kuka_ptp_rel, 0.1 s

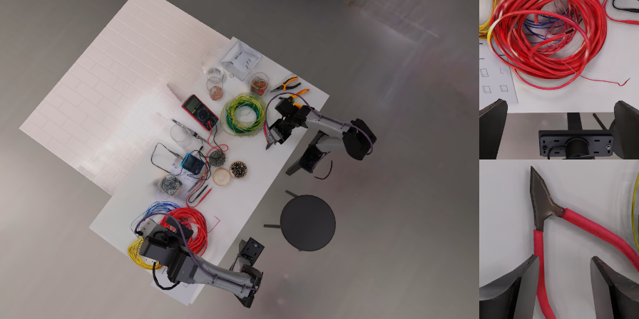R joints -4 66 30 -38 -34 -79, 206 -260 49, 27 54 -80, 96 -24 16, 41. L joints 10 86 111 -86 5 10, 284 349 323, 49 -1 -87, -3 -100 0, 87. Camera 146 136 1351, 10 -15 -98, -83 -56 0

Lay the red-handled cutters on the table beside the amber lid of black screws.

R: PTP_REL {A1 0.22, A2 1.77, A3 0.06, A4 0.13, A5 0.02, A6 0.18}
R: GRIP(39.8)
